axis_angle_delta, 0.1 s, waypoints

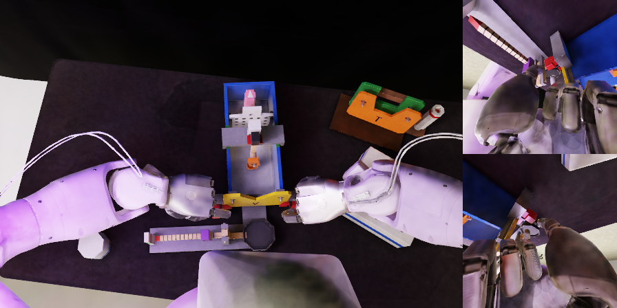R 338 -97 104, 14 19 -97, 1 -98 -19, 28, tips -56 -76 196, -50 -109 196, -28 -77 100, -9 -79 93, 10 -87 83. L 318 103 105, 4 -27 -96, 26 -93 27, 27, tips -49 78 196, -47 112 196, -23 75 103, -3 77 97, 16 85 87. Camera 180 48 1045, 29 2 -96, 8 -100 0

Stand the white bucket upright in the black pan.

right position: 0.0 -0.1 0.4; rotation: -0.19 -0.52 0.83 0.6; gripper: 2.9; thumb: 0.0 -0.1 0.0; index: 0.0 0.1 0.0
left position: 0.0 0.2 0.4; rotation: -0.36 -0.49 -0.79 0.3; gripper: 2.9; thumb: 0.0 0.0 0.0; index: 0.0 0.0 0.0; ring: 0.0 0.0 0.0
